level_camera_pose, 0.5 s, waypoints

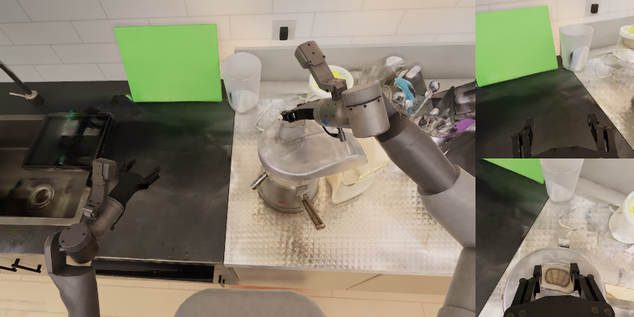R 99 557 462, -33 72 62, 89 2 45, 38. L -306 671 385, 32 27 91, 94 -1 -33, 72. Camera 911, -6 86 51, 100 7 0
R525639365467572562589502545038 L424668346532527591594499467072

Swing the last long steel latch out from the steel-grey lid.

R521657383489589544597500526038
